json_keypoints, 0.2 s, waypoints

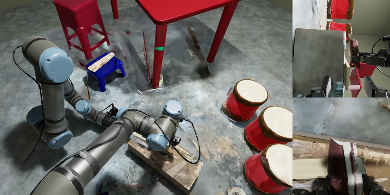R 522 -134 148, -1 -2 -100, 54 -84 1, 51. L 408 37 97, 60 -80 9, 1 11 99, 56. Camera 260 -400 1034, 29 51 -81, 87 -49 0
{"right": {"points": [523.8, -131.7, 268.2, 503.0, -104.2, 148.0, 541.5, -163.6, 148.6]}, "left": {"points": [335.7, 132.6, 86.7, 407.9, 41.3, 135.0, 407.3, 32.7, 59.0]}}

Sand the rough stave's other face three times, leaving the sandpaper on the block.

{"right": {"points": [526.5, -148.4, 266.1, 516.3, -136.7, 146.1, 533.0, -163.2, 146.2]}, "left": {"points": [330.6, 138.2, 93.3, 404.0, 46.7, 147.7, 404.2, 40.4, 51.5]}}
